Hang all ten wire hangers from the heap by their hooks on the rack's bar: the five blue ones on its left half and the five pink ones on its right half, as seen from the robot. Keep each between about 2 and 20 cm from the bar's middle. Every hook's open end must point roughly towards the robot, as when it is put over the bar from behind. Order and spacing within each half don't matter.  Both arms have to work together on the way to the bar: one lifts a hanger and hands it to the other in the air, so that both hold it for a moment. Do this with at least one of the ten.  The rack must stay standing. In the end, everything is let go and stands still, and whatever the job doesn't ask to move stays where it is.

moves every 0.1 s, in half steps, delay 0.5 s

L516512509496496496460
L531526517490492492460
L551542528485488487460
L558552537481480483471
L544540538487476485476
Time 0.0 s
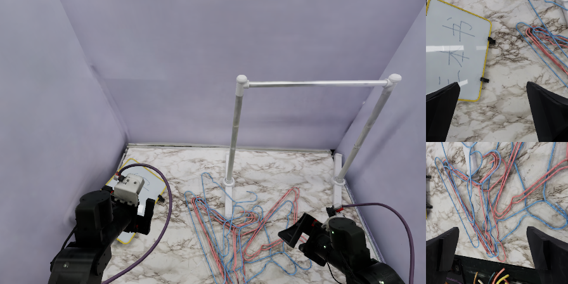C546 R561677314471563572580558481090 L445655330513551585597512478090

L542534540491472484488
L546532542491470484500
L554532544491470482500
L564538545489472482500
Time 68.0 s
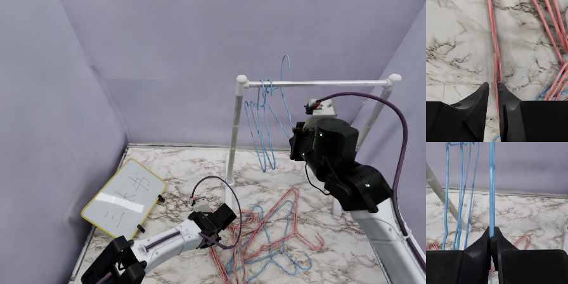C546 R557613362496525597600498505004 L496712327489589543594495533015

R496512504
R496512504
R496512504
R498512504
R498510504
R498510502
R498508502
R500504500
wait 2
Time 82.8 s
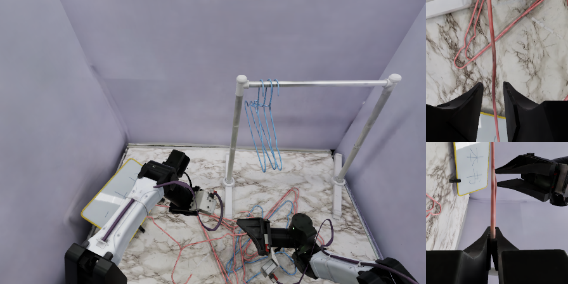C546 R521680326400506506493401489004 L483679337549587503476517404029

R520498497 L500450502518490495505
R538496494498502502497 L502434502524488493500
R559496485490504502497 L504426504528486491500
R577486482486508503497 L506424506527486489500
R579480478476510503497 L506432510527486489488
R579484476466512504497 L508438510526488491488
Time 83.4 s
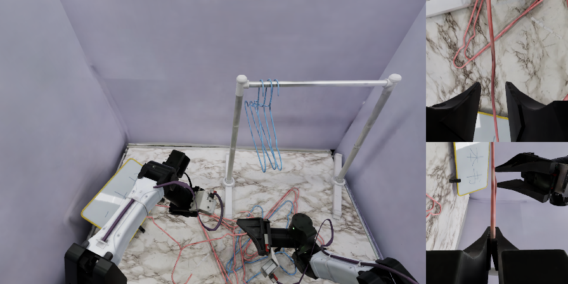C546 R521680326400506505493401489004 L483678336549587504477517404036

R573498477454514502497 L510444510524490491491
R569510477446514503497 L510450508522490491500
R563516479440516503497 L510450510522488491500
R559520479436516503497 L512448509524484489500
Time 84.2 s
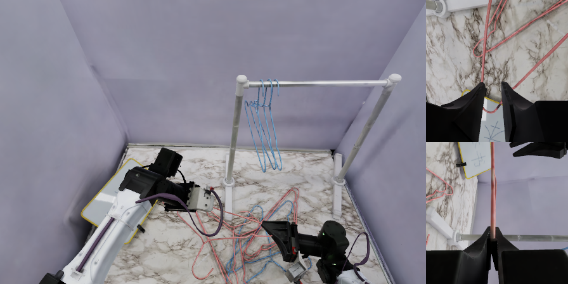C546 R543676322402506519496401510004 L482665337552582524489534407025

R563496485444526507497 L523478517513458483500
R565496481448526506497 L525484517509458484500
R571492481452528506497 L527488517507456482500
R573488483456530506497 L529488517507456482500
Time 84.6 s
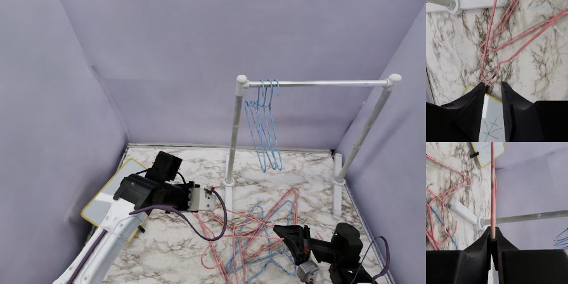C546 R553679320405511529500407536004 L483662336552578534500540408025

R575486484462534506497 L531494517505456482500
R575486484466536506497 L533496514503456482500
R578480490472538501497 L533496516503456482500
R582476498476542499497 L533500516501456482500
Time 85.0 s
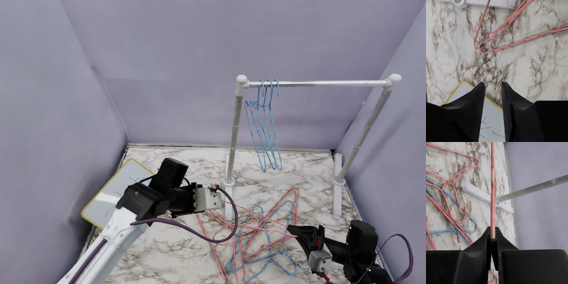C546 R565677320411519543510418556004 L485664336548577542516539410025

R556482497484528499497 L527498519503466486500
R558480501488530499497 L529506519499466486500
R564476505488534499497 L531510517499466486500
R556476505492530498497 L531504515501472488500
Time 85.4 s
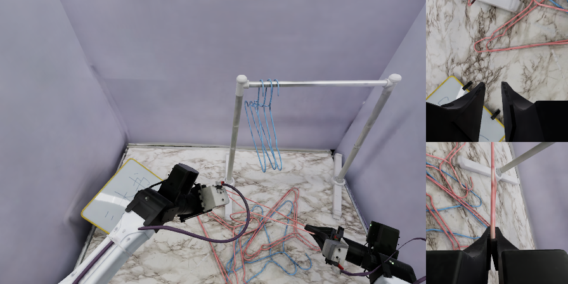C546 R578675320422525557524428565004 L489667335542577548533536413025

R565468511494534496497 L535508512499470488500
R571466515496538494497 L535508514497468486500
R561464515498532492497 L531504517501472488500
R569454523500538492497 L533506516499470486500
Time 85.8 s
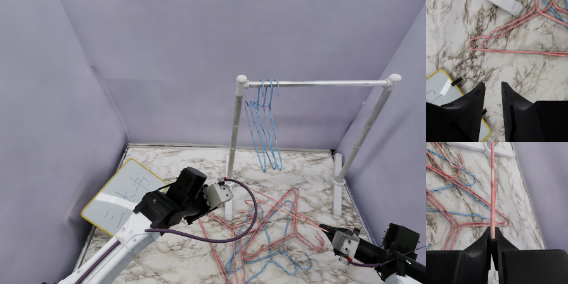C546 R588673320433531567533432565004 L491670335537578551547531418025

R575450526500542492497 L537506514499468486500
R588442534500550494497 L543510514497464484500
R594434538500556496497 L545516514495462484500
R588428544498558500497 L547512516497460484500
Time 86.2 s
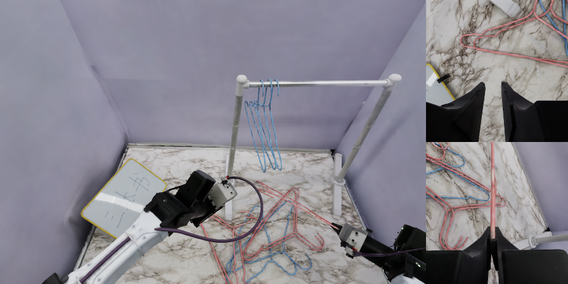C546 R597671322446536576543434562004 L494674335533580550557526422025

R582428548496558506497 L547508516497458482500
R565426555495556514497 L549504518499458482500
R551424558495554520497 L551500520499458480500
R531422561497550528497 L551498520499458480500
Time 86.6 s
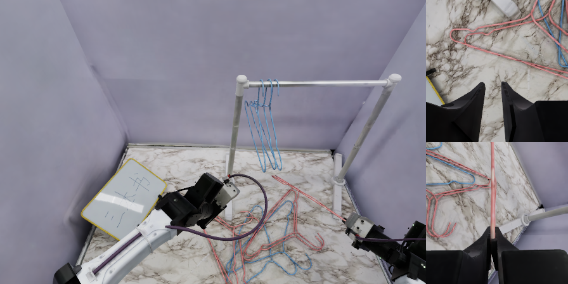C546 R606667325462540583553436555004 L497680334527583549567520428025

R517420559498548532497 L551498520499460482500
R505420560500544538497 L551502518499460482500
R497418560502542542497 L551506514497460484500
R493420560502542544497 L549510512495460484500
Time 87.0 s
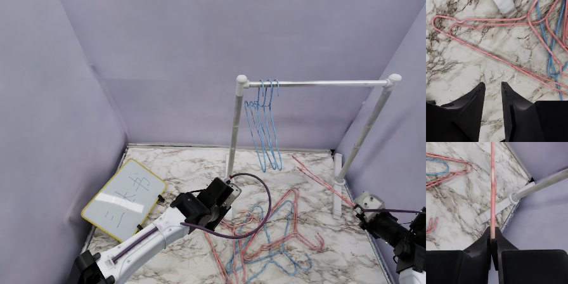C546 R615661332480544587569443545004 L501686333520587546579513440025

R491420559502540548497 L549510512495460486500
R493416560506538548497 L547512512495460486500
R499410560510534546497 L545512510495462488500
R502424544510528536497 L537504510500470490500
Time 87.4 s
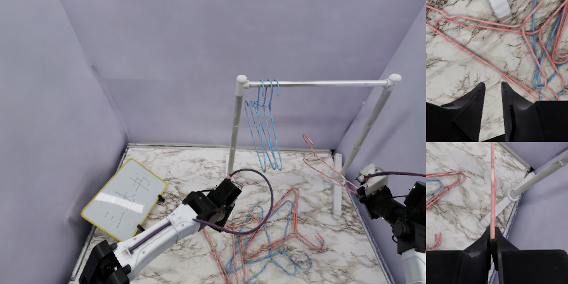C546 R614652342488545588584457534004 L506691333516589543588507453025

R504418544515522531497 L537502510500472492500
R506414544519520529497 L537504510500472492500
R508408546521518527497 L537504512500474492500
R510398544525514521497 L537516510498472494500
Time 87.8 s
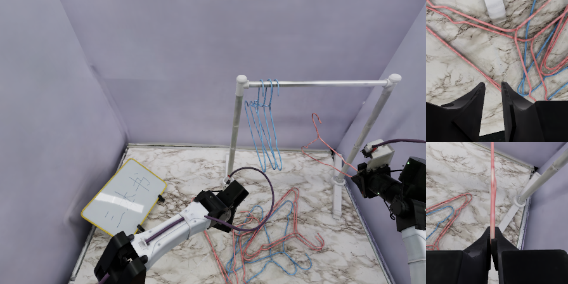C546 R611642352491544589595477520004 L511697332512591539595501469025

R510396538527510517497 L536518508498472494500
R509400532527508511497 L538516508498474494500
R513408519524506507497 L536518506498476494500
R510418510522504503497 L534514508498480496500
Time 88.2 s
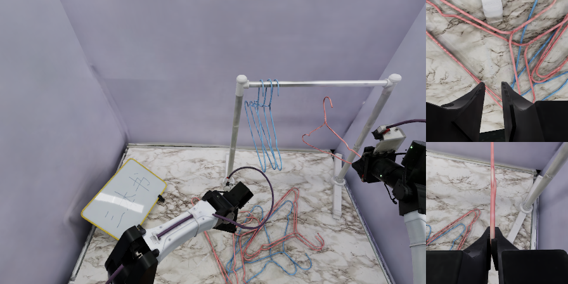C546 R611634359493539592599492511004 L514701332509593535598498480025

R512426503522502501497 L532512508500482496500
R514434499520502501497 L532510508500486496500
R514442499518502499497 L528502505502490496500
R514446497518500497497 L528498507502492496500
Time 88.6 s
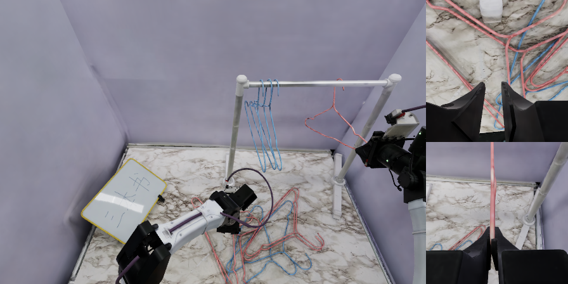C546 R612623364495532595600499506004 L516708332505595531600498492025

R514450493518500497497 L526498507502494496500
R516450489518500497497 L526500507502496496500
R517448487520502497497 L524502505502496498500
R513448487520500495497 L522502507
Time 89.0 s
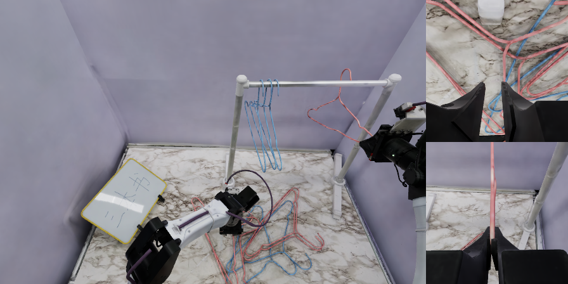C546 R614618364495527596600500505004 L518712332501596527600499499025

R508448490520500495497 L522494507504498498500
R504450492518500493497 L522488507506498496500
R502450492518500493497 L522484507506498496500
R502452492518500493497 L522484507506498496500
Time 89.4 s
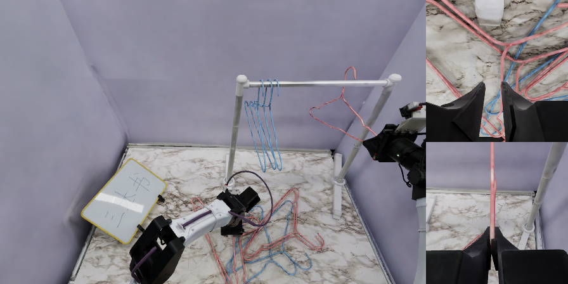C546 R615618364495527596600502505004 L518714332500597526600499501025

R502452492518500493497 L522484507506500496500
R502454492516500493497 L522484507506500496500
R500462492514500495497 L518488507506500496500
R500474496510500496497 L510494504
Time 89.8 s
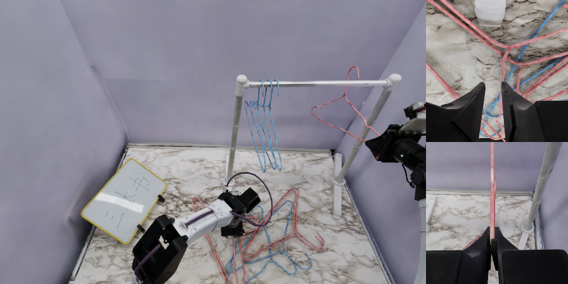C546 R616617363495526596600502505004 L518716332499597525600500502025

R500488500 L502500504
L498500506
R502508502 L498500506
R502510502 L498500506
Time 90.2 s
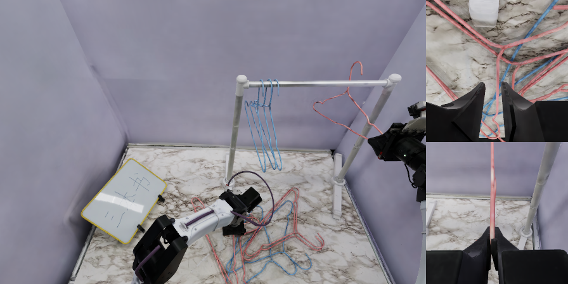C546 R616613363495520598600500505004 L521714332502596526600498502025

R502510502 L498500504
R502510502 L498500504
R502510502
R502510502
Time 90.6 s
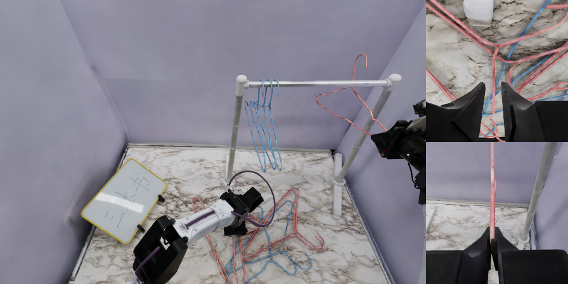C546 R616610362495517598600498505004 L521714332502596526600498502024

R502510502
R502510502
R502510502
R502510502
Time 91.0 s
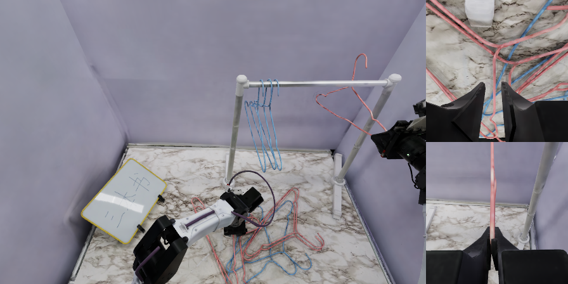C546 R616610362495517598600498505004 L521714332501596527600498502024

R502510502
R502510502
R502508502
R502506502
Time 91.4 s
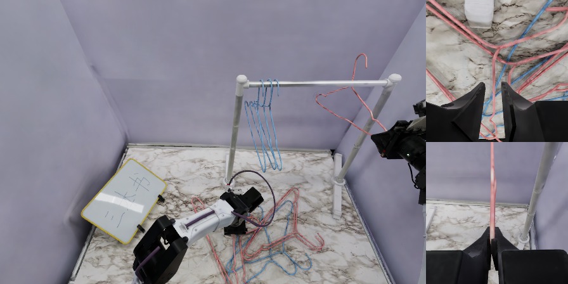C546 R616610362495517598600498505004 L522714333502596527600498502024

hold
hold
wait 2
R513500487 L500510498498500502500
R527496473500500498497 L502520496496500504500
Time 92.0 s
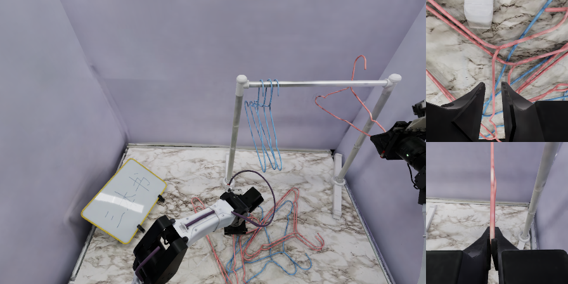C546 R616611362495518598600499505004 L522714333502596527600498502024

R536492466502502496497 L502528496496500506500
R530486467504502494497 L502536498494500508500
R509486474508496492497 L502534498494500506500
R493488478510494492497 L504528500496500506500
R487500479514492491497 L508518502
R487500479520494491497 L508514502498500502500
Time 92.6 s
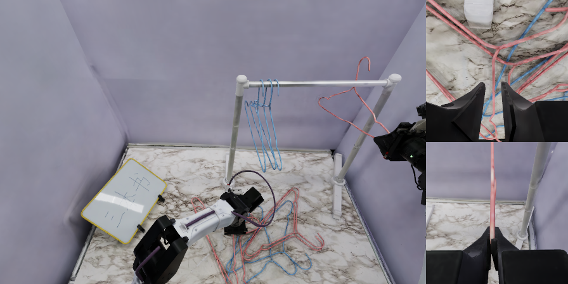C546 R622612360498519598600499502004 L521715333501596527600499502024

R489502480526494489497 L510508504
R489506484526496491497 L510506504
R492508496528496491497 L512500503
R492510502530496493497 L512498503
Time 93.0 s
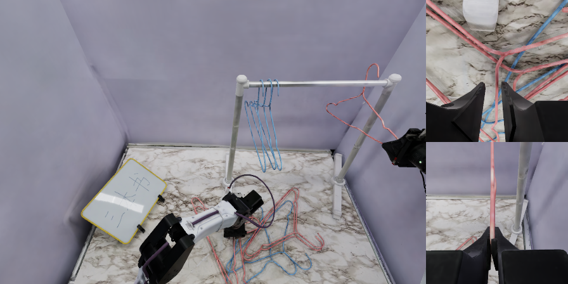C546 R625617358499521598600500501004 L520720332497597524600503502024

R492510506528496495497 L512498503
R492506506526496497497 L512498503
R490498506522496497497 L510498504
R490492504518496499497 L510498504
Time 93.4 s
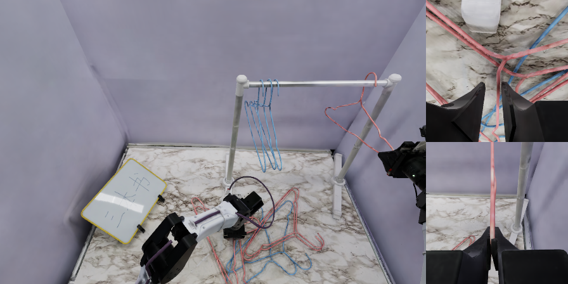C546 R625624356499515599600498501004 L520722332496597523600504502024

R488492501514498499497 L510498504
R488492499510498500497 L508498502
R486496497508498500497 L504498500
R486498497506496502497
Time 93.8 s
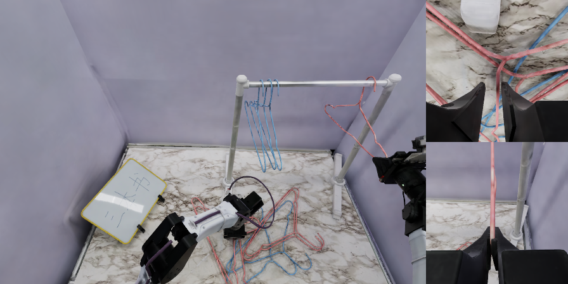C546 R625630358499506600600496501004 L520722332496597523600504502024

R484502497506496502497
R484502499504496502497
R484500497
R484498497
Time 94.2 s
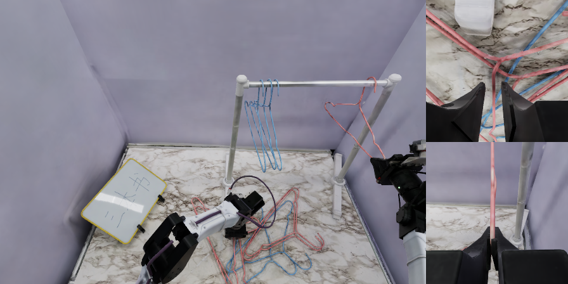C546 R625632359499503600600496501004 L522722332497597524600503502024

R486496495
R486496495
R486496495
R486496495
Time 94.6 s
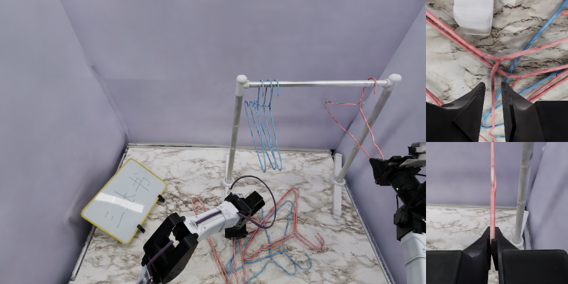C546 R625632359499501600600496501004 L522722332497597524600503502024

R488496495
R490496496
R492496498
R494494498
R496496498
